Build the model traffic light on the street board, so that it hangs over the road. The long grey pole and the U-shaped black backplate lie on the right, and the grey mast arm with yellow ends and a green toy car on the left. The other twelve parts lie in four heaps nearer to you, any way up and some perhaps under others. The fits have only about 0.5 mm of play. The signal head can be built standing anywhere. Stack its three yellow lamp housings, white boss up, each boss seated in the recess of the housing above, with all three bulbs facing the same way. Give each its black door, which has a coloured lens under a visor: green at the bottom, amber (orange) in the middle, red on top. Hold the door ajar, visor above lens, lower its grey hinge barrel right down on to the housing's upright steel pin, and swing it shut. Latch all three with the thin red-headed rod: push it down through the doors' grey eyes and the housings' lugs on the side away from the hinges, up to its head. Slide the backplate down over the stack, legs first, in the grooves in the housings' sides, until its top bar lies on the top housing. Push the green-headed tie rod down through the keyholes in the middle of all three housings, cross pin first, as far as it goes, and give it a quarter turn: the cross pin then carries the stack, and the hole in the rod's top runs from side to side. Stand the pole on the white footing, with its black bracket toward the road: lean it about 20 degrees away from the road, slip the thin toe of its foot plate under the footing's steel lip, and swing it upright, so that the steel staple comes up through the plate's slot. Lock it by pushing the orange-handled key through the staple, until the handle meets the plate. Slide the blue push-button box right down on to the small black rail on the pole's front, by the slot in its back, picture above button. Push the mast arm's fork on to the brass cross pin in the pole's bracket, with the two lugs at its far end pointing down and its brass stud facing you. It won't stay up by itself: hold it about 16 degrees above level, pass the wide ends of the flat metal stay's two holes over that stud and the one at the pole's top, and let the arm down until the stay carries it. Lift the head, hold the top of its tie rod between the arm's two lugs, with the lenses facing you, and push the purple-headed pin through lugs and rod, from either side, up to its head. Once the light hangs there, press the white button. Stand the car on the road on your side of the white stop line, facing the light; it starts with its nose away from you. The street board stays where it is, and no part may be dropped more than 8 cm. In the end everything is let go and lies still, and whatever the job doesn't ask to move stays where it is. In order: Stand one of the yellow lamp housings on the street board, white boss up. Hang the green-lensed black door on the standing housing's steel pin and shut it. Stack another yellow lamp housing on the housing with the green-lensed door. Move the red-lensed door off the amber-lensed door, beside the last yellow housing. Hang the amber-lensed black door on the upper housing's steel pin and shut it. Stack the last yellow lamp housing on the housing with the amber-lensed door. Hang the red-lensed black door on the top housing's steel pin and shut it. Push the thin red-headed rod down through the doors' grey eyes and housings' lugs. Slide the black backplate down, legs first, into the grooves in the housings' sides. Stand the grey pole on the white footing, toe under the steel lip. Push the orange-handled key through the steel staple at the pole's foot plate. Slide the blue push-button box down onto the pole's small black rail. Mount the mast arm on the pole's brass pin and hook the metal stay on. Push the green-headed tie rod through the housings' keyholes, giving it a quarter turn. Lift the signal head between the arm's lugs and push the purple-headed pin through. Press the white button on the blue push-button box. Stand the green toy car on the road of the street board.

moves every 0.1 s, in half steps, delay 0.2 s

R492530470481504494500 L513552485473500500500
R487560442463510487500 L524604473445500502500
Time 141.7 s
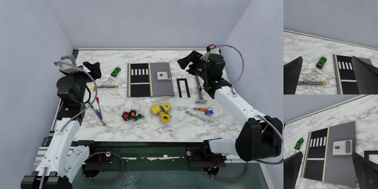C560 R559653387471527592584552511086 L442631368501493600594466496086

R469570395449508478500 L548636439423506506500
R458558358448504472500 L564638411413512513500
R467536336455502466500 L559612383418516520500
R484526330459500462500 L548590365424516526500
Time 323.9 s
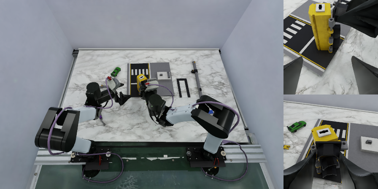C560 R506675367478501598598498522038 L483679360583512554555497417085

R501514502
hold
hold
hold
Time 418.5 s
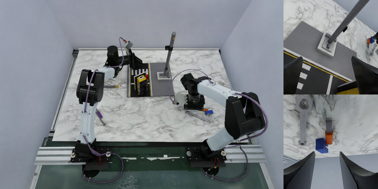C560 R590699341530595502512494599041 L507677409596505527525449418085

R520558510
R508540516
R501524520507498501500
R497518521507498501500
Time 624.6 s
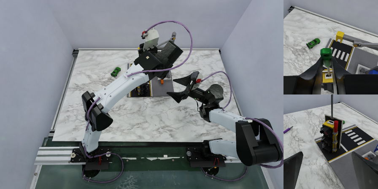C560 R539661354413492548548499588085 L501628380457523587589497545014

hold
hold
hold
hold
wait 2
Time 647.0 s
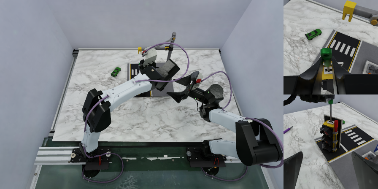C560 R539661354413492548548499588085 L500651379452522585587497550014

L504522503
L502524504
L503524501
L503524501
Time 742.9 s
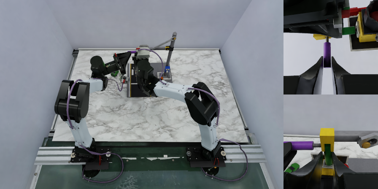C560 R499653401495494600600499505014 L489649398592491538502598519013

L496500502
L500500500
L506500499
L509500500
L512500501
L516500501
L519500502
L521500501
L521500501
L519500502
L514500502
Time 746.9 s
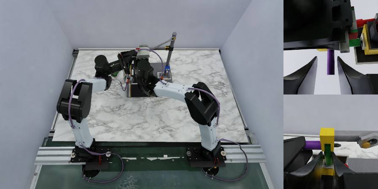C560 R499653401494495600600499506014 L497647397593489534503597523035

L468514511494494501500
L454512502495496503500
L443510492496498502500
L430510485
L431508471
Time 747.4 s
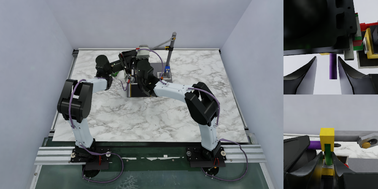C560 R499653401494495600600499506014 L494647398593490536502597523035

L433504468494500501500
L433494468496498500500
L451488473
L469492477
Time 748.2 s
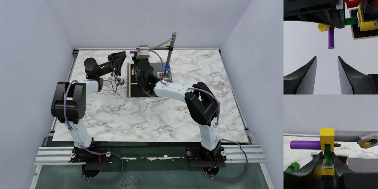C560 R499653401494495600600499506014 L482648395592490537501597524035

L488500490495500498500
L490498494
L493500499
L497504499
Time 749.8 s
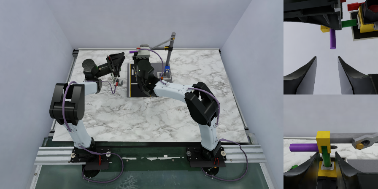C560 R500651402496492600600502504025 L481648393592491537502598521035

R497516495496496495500
R497516490496496495500
R497514486496496495500
R498514477496496495500
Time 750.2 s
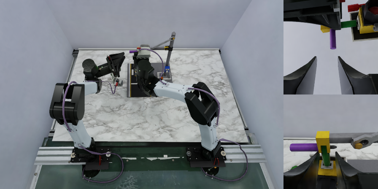C560 R500651402496492600600502504025 L481648393592491537502598521035

R499514470496496495500
R500512458496496495500
R501512451495496494500
R501518446494496492500
R500528445493496490500
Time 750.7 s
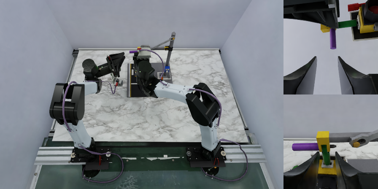C560 R500648398497490599600504504025 L481648393592491537502598521035

R496542446489496487500
R495550449488496484500
R496552464488496484500
R497552475488496484500
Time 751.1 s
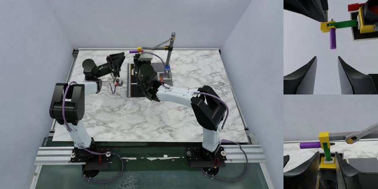C560 R500645392497489599600507504025 L481648393592491537502598521035

R498552483489496483500
R497554486489496481500
R496554487489496481500
R496554487489496481500
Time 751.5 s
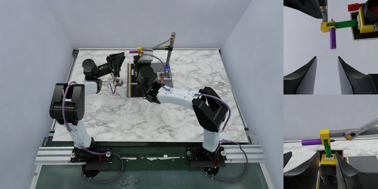C560 R501644390498488599600508503025 L481648393592491537502598521035

R495548489489494483500
R494536492491496486500
R494520496493496490500
R495508498497496495500
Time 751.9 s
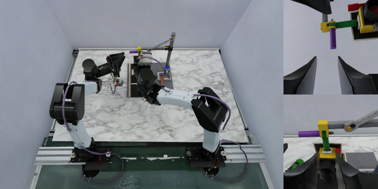C560 R501650389497492600600502503025 L481648393592491537502598521035

R496502500
R496498500
R498496501
R498496501
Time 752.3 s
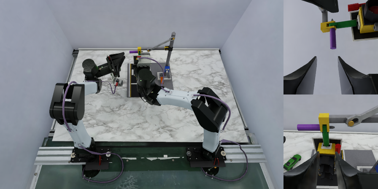C560 R501651389496494600600499504025 L481648393592491537502598521035

hold
hold
hold
R523512498493498499474
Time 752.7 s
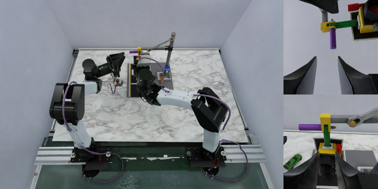C560 R500651389495494600600499505025 L481648393592491537502598521035

R545528496485494496474
R583548493476494496484
R609560496471496501500
R629578500469502504500
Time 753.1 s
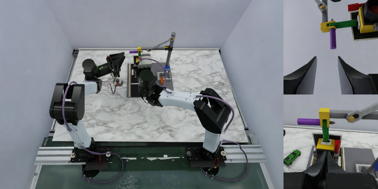C560 R504654386491499600599496509000 L481648393592491537502598521035

R626590499470504506500
R612606497470502508500
R604614498470502508500
R592610506473504509500
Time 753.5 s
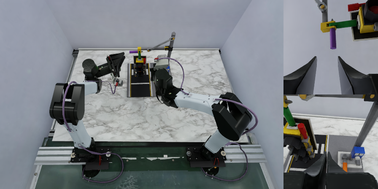C560 R525664385493513599600496507000 L481648393592491537502598521035

R584602513477506507500
R556566528485508505500
R535540545493510503500
R516524541497508504500
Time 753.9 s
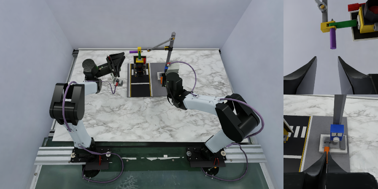C560 R540678385496525597600497505000 L481648393592491537502598521035

R503520534497506504500
R500506527500506504500
R499496525503506505500
R502498526503506505500
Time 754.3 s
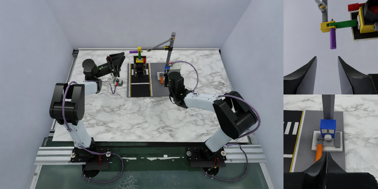C560 R541682387496528596600496505000 L481648393592491537502598521035

R502502523503506505500
R503502521503506505500
R503502514502506504500
R502496508
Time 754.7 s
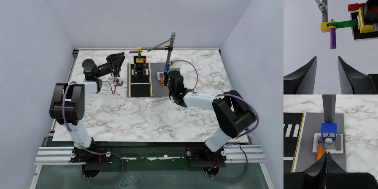C560 R541682389497528596600497504000 L481648393592491537502598521035

R501492506
R504494503
R504498500
hold
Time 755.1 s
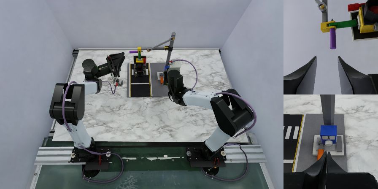C560 R541681390497527596600499503000 L481648393592491537502598521035

hold
hold
hold
hold
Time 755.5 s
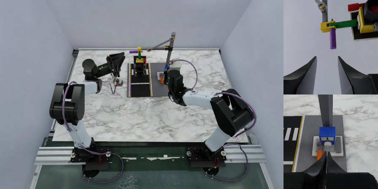C560 R541681390499526596600499502000 L481648393592491537502598521035

hold
R496502506
R495504513500498500500
R495502522
R497502526
R498496528
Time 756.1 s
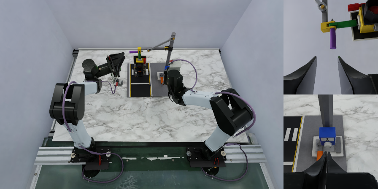C560 R541682391499527596600498501000 L481648393592491537502598521035

R497496526
R494496519
R493498512
R493498508
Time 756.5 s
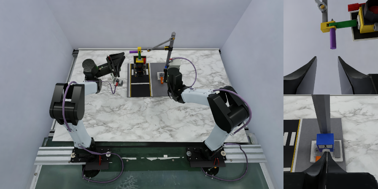C560 R542682395501526596600499500000 L481648393592491537502598521035

R495498507
R495498507
R495498507
R495498507
R495498507
R494498505
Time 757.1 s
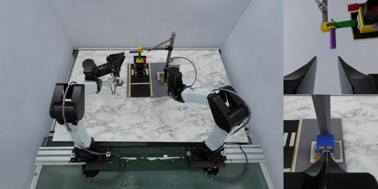C560 R542682395501527596600498500000 L481648393592491537502598521035

R494498505
R495498504
R494498505
R494498505
R494498505
R493498508
R493498508
R494498510
R494496510
R493496508
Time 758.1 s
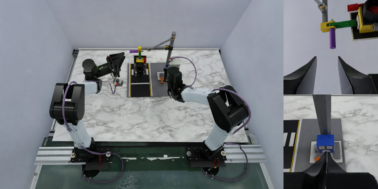C560 R542682395501527596600498500000 L481648393592491537502598521035

R493498508
R493498508
R493496508
R493498508
R493496508
R493498508
R493496508
R493498508
R493498508
R493498508
R493498508
R496498506501498502500 L489520510473492491523
R500500504500500500500 L476542519446484480523
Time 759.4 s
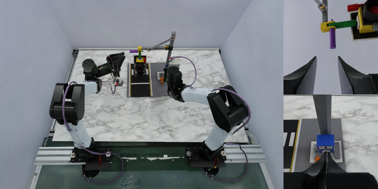C560 R542682395501527596600498500000 L481648393592491537502598521035

R498500501 L460568522416476470516
R496500497 L447582524398468460500
R497500493 L439584521397462457500
R497500490 L439578516398460454500
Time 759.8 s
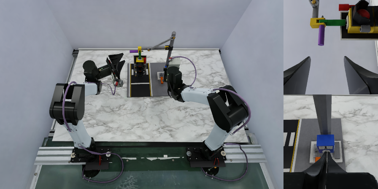C560 R542682396501527596600498500000 L477657395589495545510599492057

R497502486 L439568512404458453500
R497502479 L441562511408458452500
R496502469 L440564509410454448500
R498502459 L442566508412454447500
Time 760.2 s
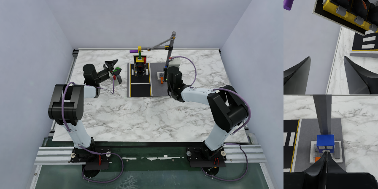C560 R542682396501527596600498500000 L469671397579505562533581451057

R507494446 L441570506414450446500
R511484435 L442574508414448446500
R515464426501500502530 L443578510417446445500
R515454421502500504530 L442582513419444444500
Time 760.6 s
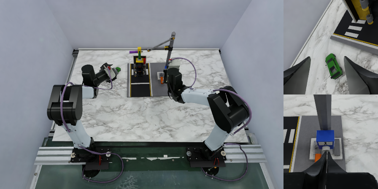C560 R542683392500528596600497501000 L461682398566517573561546435057

R519458424499500503540 L444574523431444449500
R521472430496500500517 L446560531442446455500
R519492439492502497511 L474538548468464471500
R518506445491502495500 L501524562489482486500
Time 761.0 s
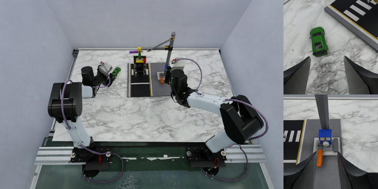C560 R543671386497523597600501503043 L453697399552534579582505444057

R512520452490502494500 L510506553499494494500
R511528459490502494500 L511488537505498497500
R509528464491502495500 L513472523507500497500
R511526468492502497500 L514466520510500497500
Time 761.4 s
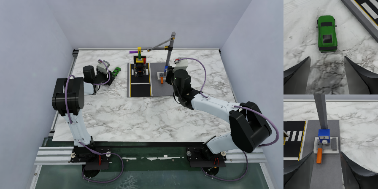C560 R544669383497524597600500503044 L451704404547539579587495451057

R509522469494502496500 L514466520510500497500
R509520469494502496500 L514466520510502497500
R507516474 L512468521511502499500
R504506485 L506472517509500500500
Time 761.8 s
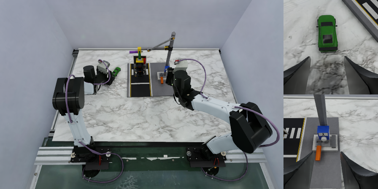C560 R545671381498526597600499503044 L452703404547538580587495451057

R504504494 L502482508506500499500
R502504499 L500488504
L499490503
L498492501
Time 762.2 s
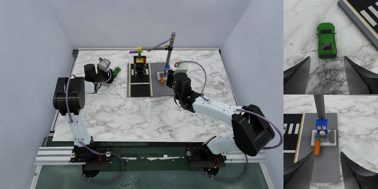C560 R546672379499527596600498502044 L453701406547536580587496451057

L500494500
L500494500
L500496500
hold
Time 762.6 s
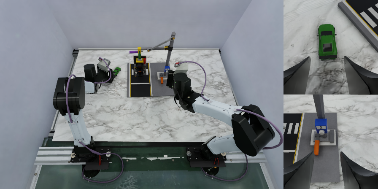C560 R546672379499527596600498502044 L453700406547535581587496451057

hold
hold
hold
hold
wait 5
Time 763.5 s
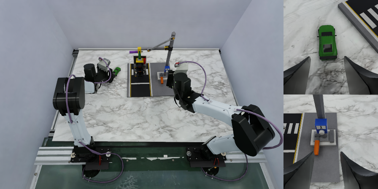C560 R546672379499527596600498502044 L453700407547535581587496451057

hold
L503512514500492500500
L506522530502484499500
L516530541500484500500
L525542548498488501500
L524546540494492501500
L517542530494496501500
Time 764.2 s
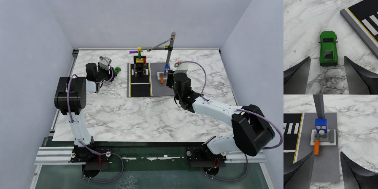C560 R546672379499527596600498502044 L455699411544532584589498454057

L507538519494496501500
L501538511494496501500
L497546504491496500500
L500550500491498500500
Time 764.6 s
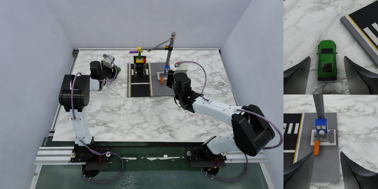C560 R546672379499527596600498502044 L457700415543531584589498455057

L500546500491498500500
L500542500494498501500
L501536502494498501500
L501536502
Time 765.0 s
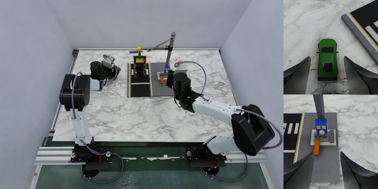C560 R546672379499527596600498502044 L457701415543533584589498455057

L500536500494498501500
L501536502494498501500
L500532500494498501500
L500520500
hold
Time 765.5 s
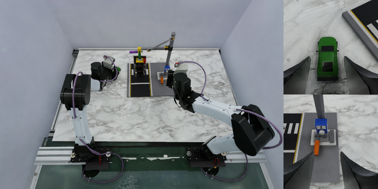C560 R546672379499527596600498502044 L457706415542535584590497456057

L499496503
hold
hold
hold
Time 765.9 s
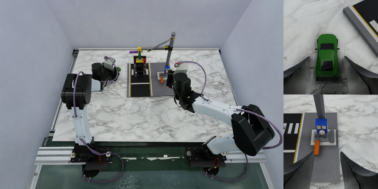C560 R546672379499527596600498502044 L457706415542535584590497456057

hold
L500498500500502500460
L500498500500502500460
L500498500500500500460
L500500500500500500462
L500500500500500500462
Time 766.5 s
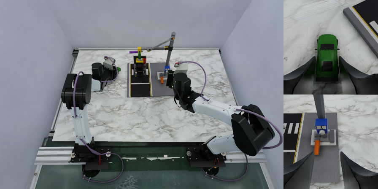C560 R546672379499527596600498502044 L457706415542535584590497456039

L500500500500500500462
L500480500
L497460499
L497438499
L499416498
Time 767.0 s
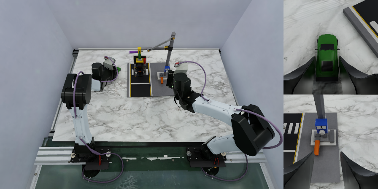C560 R546672379499527596600498502044 L457706415542535584590497456039

L500418500
L500430504508500498490
L499454503506500499490
L498476496
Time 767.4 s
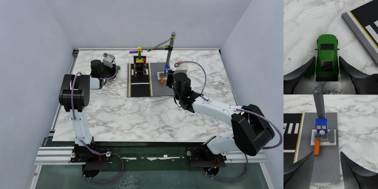C560 R546672379499527596600498502044 L457698415542536583590497456039

L498478496
L497476499
L499476498
L500476500
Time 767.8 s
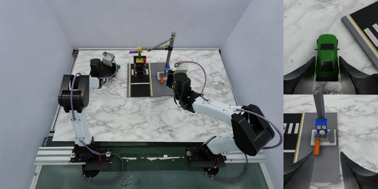C560 R546672379499527596600498502044 L457699415542537583590496456039

L502482499
L502494499
L501504497
L501508497
